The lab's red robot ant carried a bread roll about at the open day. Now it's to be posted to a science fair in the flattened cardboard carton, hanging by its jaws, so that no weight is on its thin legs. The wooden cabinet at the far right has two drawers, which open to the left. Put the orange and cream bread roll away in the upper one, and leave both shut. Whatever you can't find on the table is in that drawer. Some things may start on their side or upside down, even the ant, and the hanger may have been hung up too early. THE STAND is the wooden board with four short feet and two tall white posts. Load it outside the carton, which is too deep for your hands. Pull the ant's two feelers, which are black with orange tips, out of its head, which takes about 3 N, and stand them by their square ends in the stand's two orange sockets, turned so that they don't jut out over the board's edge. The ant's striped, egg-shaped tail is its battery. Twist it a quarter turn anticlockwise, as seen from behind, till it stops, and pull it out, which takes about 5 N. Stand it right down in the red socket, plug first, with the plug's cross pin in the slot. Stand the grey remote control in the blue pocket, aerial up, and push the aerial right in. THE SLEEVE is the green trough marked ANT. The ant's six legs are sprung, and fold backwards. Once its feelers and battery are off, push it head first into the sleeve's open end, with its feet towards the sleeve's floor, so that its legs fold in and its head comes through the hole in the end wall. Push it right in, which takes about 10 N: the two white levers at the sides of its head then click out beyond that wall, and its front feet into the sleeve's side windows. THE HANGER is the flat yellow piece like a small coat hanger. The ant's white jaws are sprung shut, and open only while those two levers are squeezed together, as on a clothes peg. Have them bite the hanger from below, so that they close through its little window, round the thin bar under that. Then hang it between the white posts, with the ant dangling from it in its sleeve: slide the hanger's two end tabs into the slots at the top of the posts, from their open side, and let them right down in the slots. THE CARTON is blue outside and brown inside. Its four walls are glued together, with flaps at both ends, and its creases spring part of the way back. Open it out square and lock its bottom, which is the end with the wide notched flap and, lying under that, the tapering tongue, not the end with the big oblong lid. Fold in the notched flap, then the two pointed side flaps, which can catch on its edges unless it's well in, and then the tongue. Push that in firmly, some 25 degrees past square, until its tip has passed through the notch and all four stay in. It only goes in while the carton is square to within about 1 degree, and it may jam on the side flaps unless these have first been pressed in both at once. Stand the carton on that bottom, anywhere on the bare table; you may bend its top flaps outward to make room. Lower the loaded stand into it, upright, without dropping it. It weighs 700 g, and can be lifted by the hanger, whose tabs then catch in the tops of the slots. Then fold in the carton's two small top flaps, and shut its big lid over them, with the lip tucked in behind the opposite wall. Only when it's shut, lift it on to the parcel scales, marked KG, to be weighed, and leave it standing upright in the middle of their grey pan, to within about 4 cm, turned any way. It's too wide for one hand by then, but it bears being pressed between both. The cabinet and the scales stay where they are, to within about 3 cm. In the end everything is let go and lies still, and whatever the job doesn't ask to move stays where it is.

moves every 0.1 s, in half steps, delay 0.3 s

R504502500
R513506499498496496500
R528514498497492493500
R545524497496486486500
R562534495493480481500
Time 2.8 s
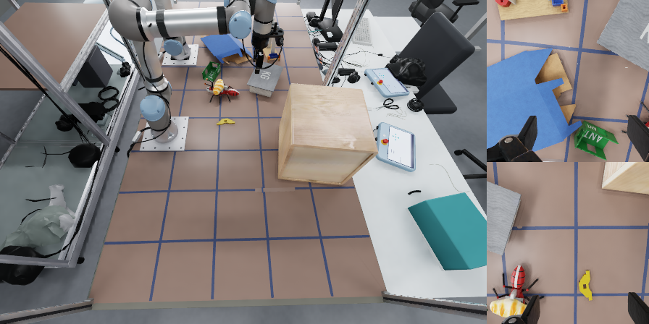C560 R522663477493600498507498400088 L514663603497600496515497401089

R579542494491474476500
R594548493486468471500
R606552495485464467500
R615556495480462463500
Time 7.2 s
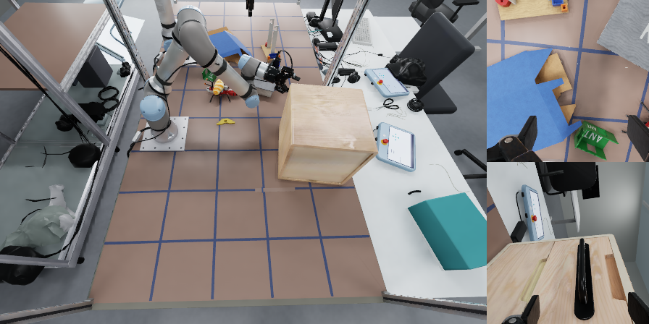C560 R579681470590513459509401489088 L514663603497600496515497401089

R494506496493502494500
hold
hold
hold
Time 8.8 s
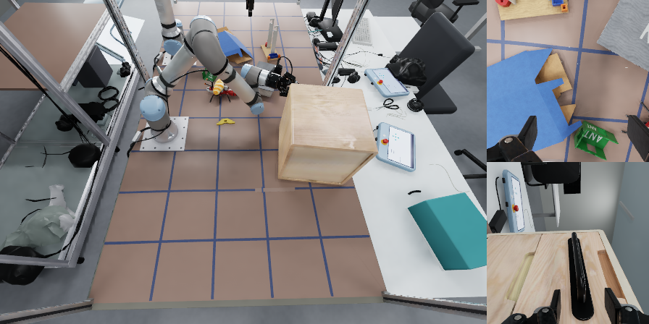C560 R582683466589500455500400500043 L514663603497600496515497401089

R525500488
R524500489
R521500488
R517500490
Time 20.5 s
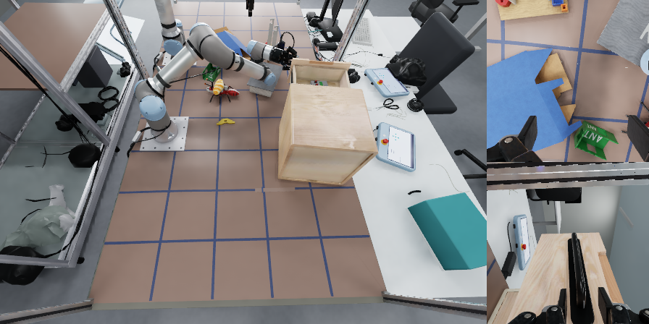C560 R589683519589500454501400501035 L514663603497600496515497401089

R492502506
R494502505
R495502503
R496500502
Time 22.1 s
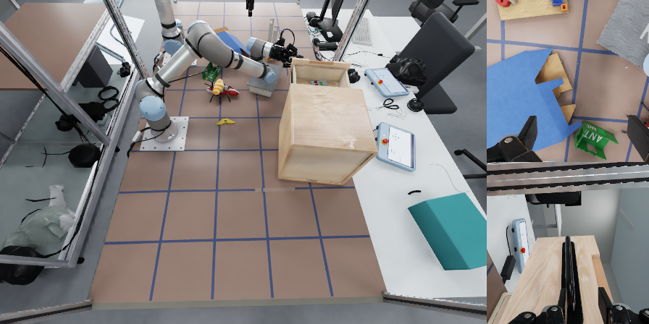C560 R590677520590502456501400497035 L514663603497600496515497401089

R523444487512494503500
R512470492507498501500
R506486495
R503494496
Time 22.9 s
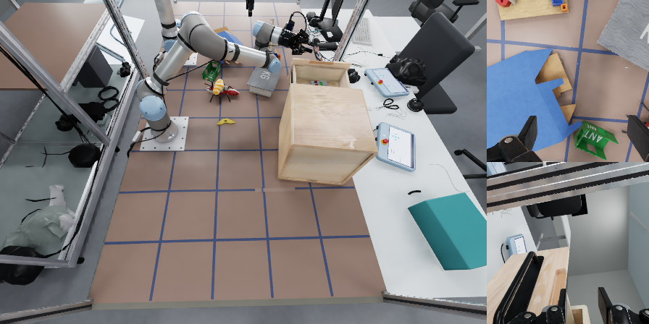C560 R598659518592509463504401485035 L514663603497600496515497401089

R511498495505496502500
R521494488513494505500
R532490478523492507500
R541486470536492510500
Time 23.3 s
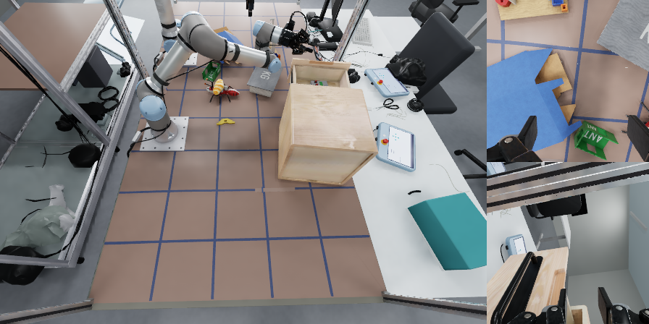C560 R599658517592509463504401484035 L514663603497600496515497401089

R548486460545490512500
R548488451556492516500
R544492444565494520500
R535498437572496526500
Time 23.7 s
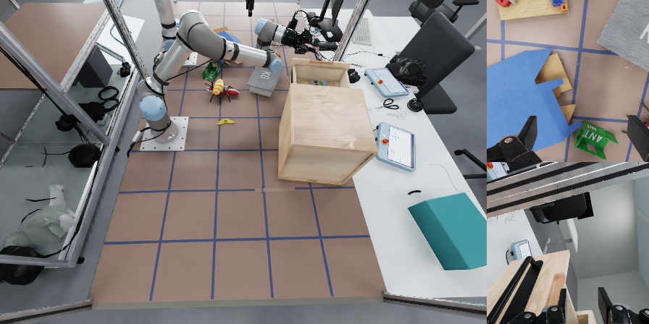C560 R602657515593515467507403476035 L514663603497600496515497401089

R523504432579500531500
R507510430582506534500
R491514429586510537500
R477518431584516538500
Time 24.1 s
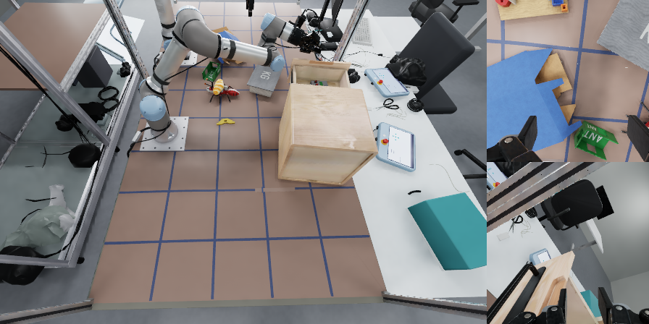C560 R608656509592530475515413452035 L514663603497600496515497401089

R464518437581520537500
R457518445574522536500
R454514453564522534500
R458512462553518528500
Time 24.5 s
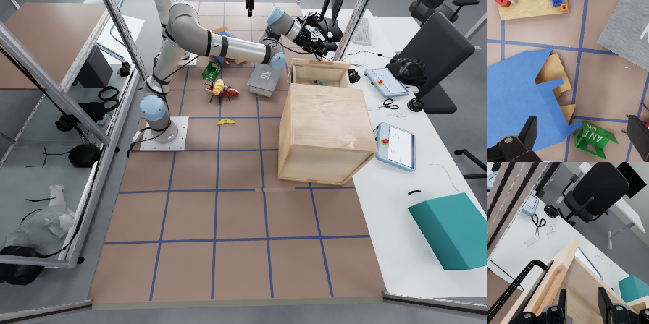C560 R608657500586550486524438425035 L514663603497600496515497401089

R466508474539514522500
R477506484524510513500
R485504492514506507500
R491504495506504504500
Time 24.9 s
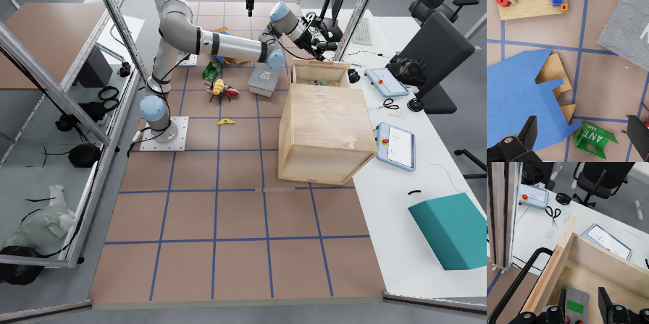C560 R604658494577564495523465409035 L514663603497600496515497401089

R495504498
R497504499
hold
hold
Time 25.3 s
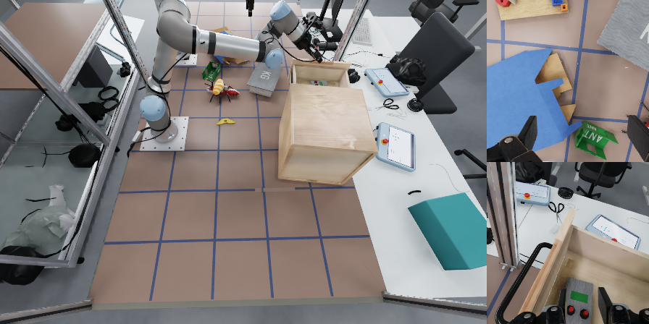C560 R601659493574567498522473406035 L514663603497600496515497401089

hold
R495528489511504508500
R478584466533516529500
R457636445558528548500
R448646441563534554500
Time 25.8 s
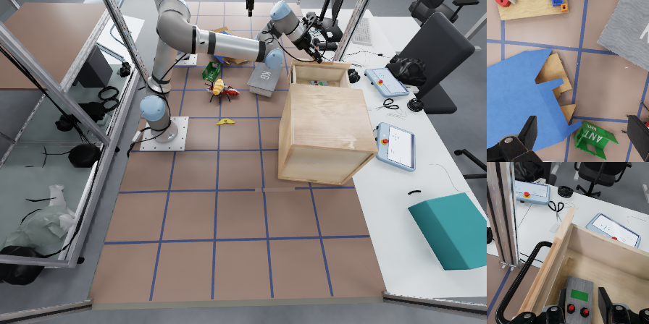C560 R601659493574567498521474406035 L514663603497600496515497401089

R456614452552528544500
R468574469534520530500
R481538483519512517500
R489518492511506508500
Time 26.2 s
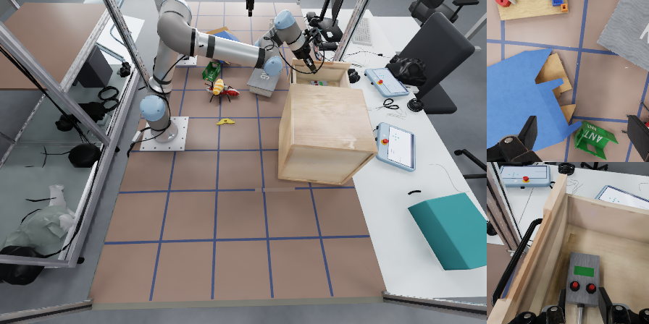C560 R597672487563578505515494401035 L514663603497600496515497401089

R496508497505502502500
hold
hold
hold
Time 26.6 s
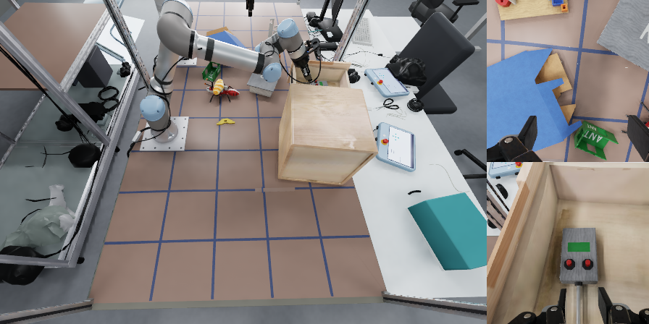C560 R594679484555583510509506401035 L514663603497600496515497401089

hold
hold
hold
hold
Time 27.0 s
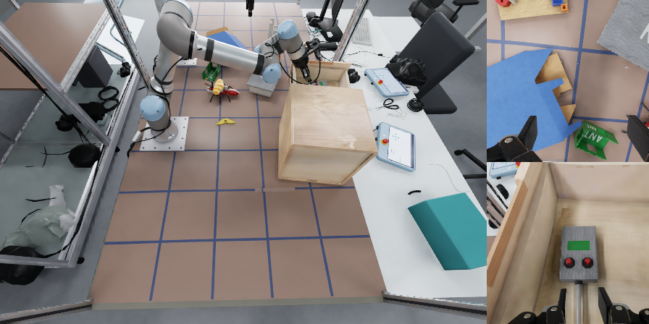C560 R594680484555583511508508401035 L514663603497600496515497401089

hold
hold
R507508501499500503532
R514518502499500503532
R517520503499500503532
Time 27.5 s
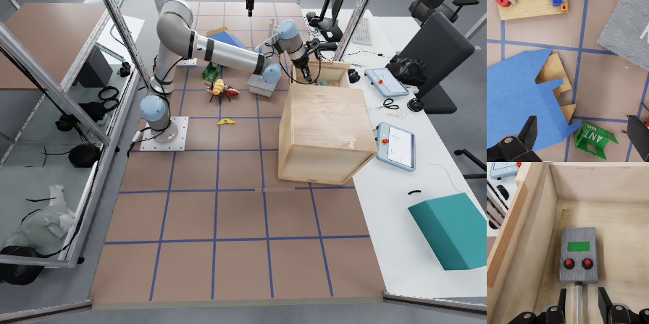C560 R594679484556582511509507401035 L514663603497600496515497401089

R521530503501500502532
R526534503501500502519
R523530502
R526532503
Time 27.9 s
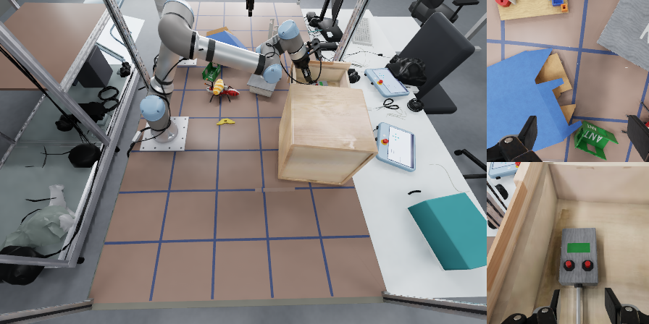C560 R595680485555583511509507401056 L514663603497600496515497401089

R526534503
R527538505
R527540505
R527540505
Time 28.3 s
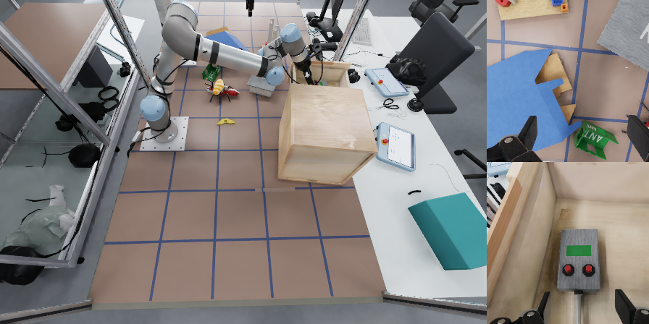C560 R598684485555583511509507401067 L514663603497600496515497401089

R527540505
R527540505
R520532504
R514522502
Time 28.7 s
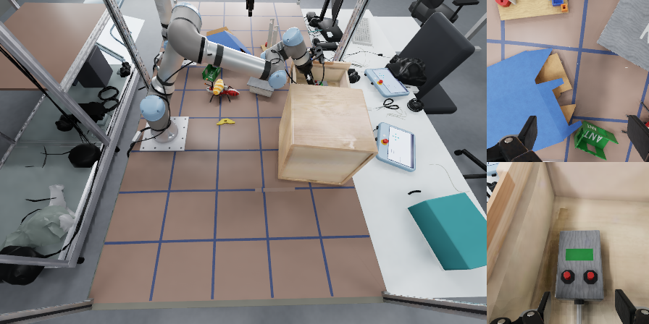C560 R601688485555583511509507401067 L514663603497600496515497401089

R508514503501500502460
R505510502501500502460
R503506501501500502460
R501506502
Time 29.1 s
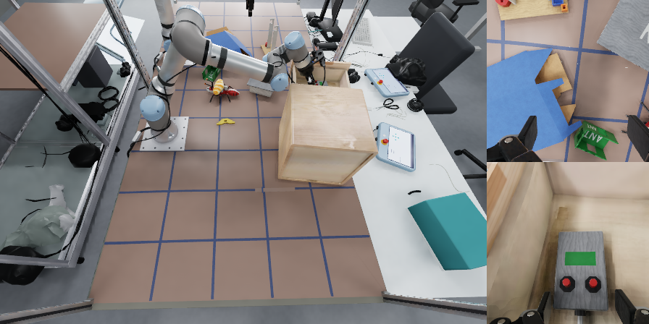C560 R604692486555583511509507401067 L514663603497600496515497401089

R500504500501500502460
R500504500500500500460
R500504500500500500460
R500504500
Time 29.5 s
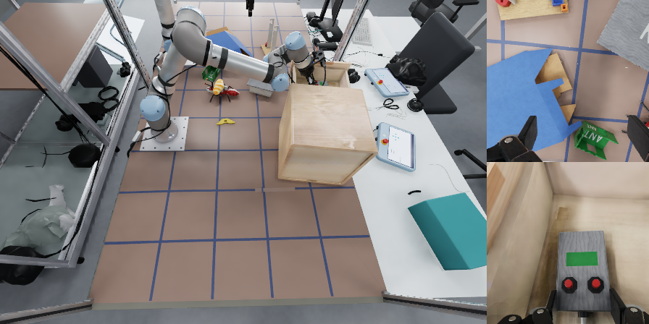C560 R604692486555583511509507401055 L514663603497600496515497401089

R499504498
R499504498
R497504499
R495492498
R493480499
R488470499
R486458498
R488448499
R490450498
R490450498
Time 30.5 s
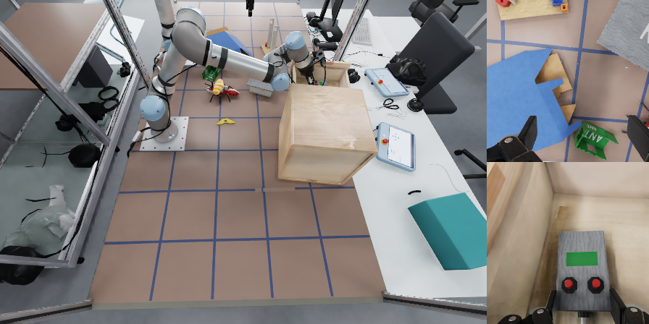C560 R604691486554583511509508401055 L514663603497600496515497401089

R488448499
R488446499
R488444499
R487444500
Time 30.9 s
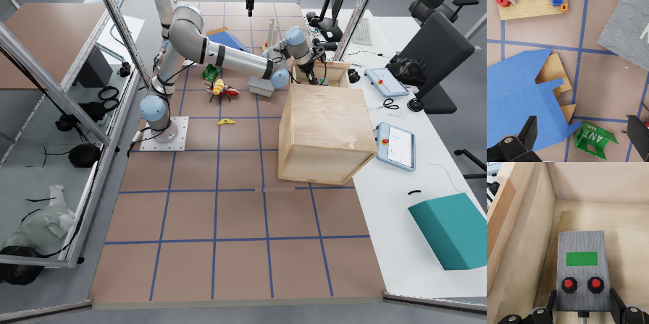C560 R602686486554584511509508401055 L514663603497600496515497401089

R488450499
R488448499
R488448499
R488446499
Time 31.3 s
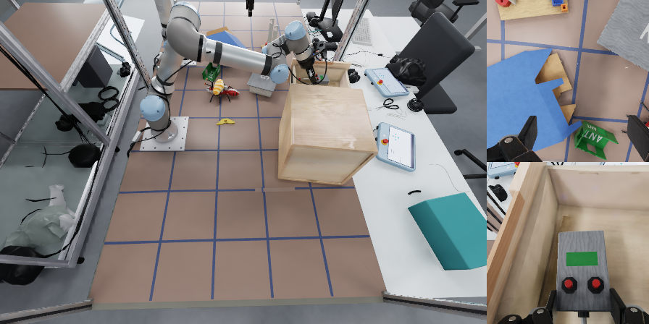C560 R601681486554584511509508401055 L514663603497600496515497401089

R487444500
R487444500
R488450499
R490460498
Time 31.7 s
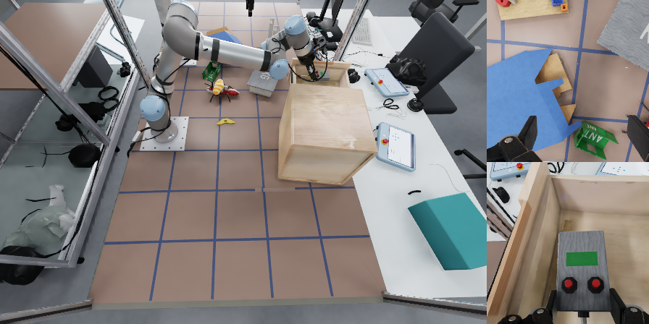C560 R600676486554584511509508401055 L514663603497600496515497401089

R495472498
R497480499
R497486499
R499488498
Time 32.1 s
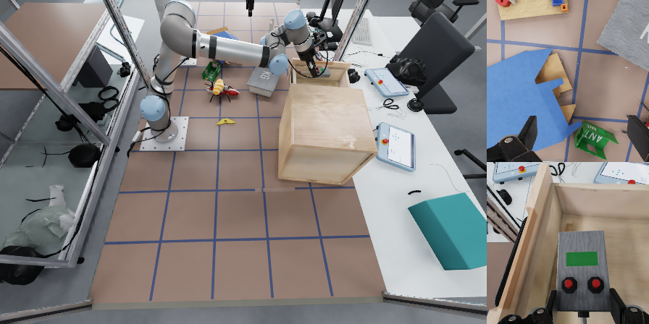C560 R598671486554583511509508401055 L514663603497600496515497401089

R499490498
R499492498
R499494498
R500496500
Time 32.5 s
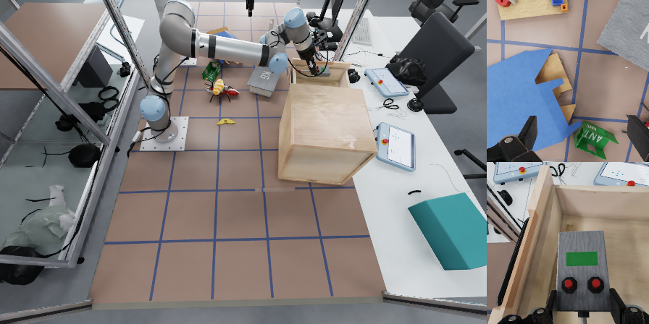C560 R598670486554583511509508401055 L514663603497600496515497401089

hold
hold
hold
hold
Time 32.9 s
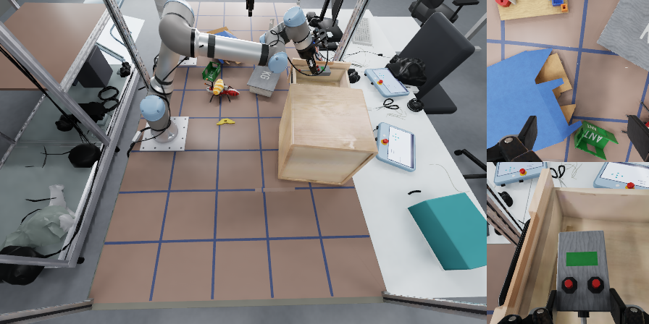C560 R598669486555583511509508401055 L514663603497600496515497401089

R504490503497500495490
R510458511488498479490
R514414520479496459490
R512372530470496441490
R505350533469496433490
R496362529472498440490
R492400521480500457490
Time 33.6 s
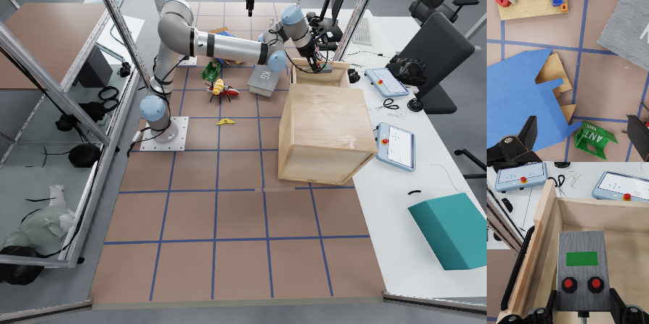C560 R599664487561579508510503401055 L514663603497600496515497401089

R493438512487500473490
R494468507493500486490
R497484504497500493490
R498494501
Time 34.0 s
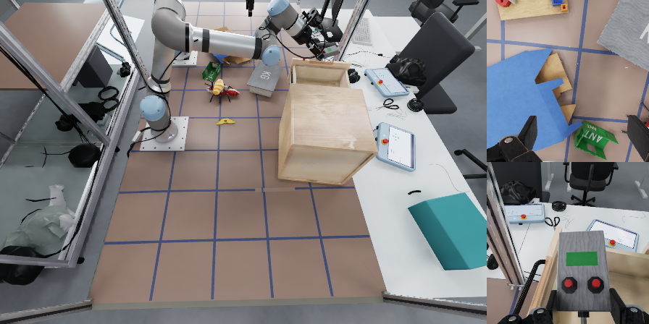C560 R600648490578562500510488401055 L514663603497600496515497401089

hold
hold
hold
R506516541499496498490
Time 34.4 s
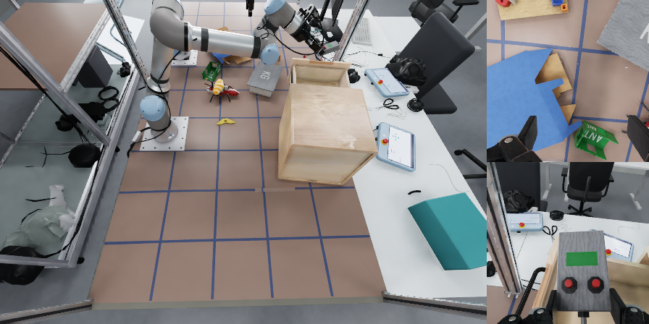C560 R599645491581558499509486401055 L514663603497600496515497401089

R516548634498488490490
R518584726496480482490
R515578707497482484490
R506578705499484483490
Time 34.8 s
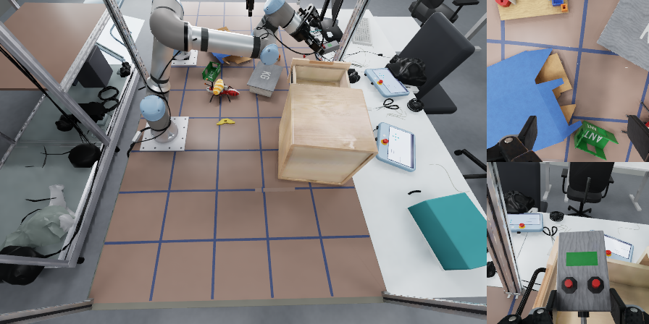C560 R599645492582558499510485402055 L514663603497600496515497401089

R499554640499490489490
R498536589501494493490
R499522549
R500512524
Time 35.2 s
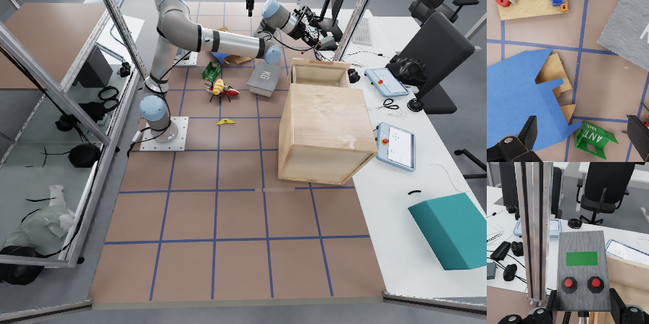C560 R601654516585552505516483403055 L514663603497600496515497401089

R501508513
R503506505
R504504503
hold
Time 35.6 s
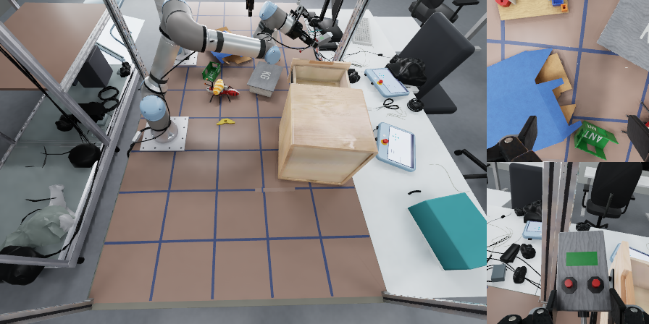C560 R601657524586550506517483403055 L514663603497600496515497401089

hold
hold
hold
hold
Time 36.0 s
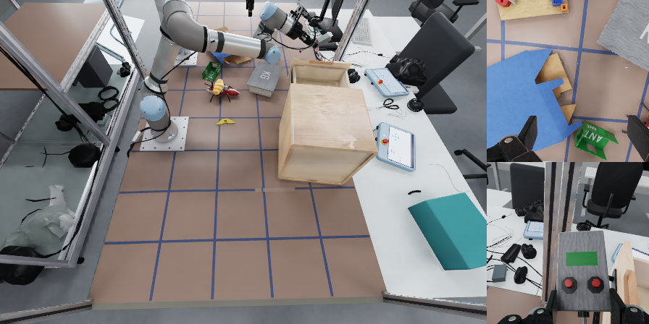C560 R601658525586550507517483403055 L514663603497600496515497401089

R507546514499496507490
R516662552503492525490
R517814598507486548490
R515790593506486546490
R507730572505490535490
R487794586506488546490
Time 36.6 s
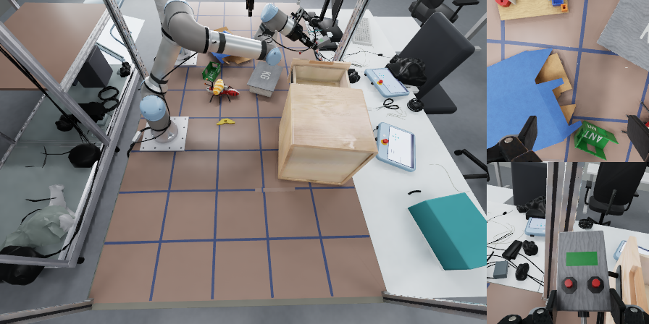C560 R602665527584553508519484403055 L514663603497600496515497401089

R486726564505492535490
R467796580506490546490
R471728560505494535490
R466714554505494533490
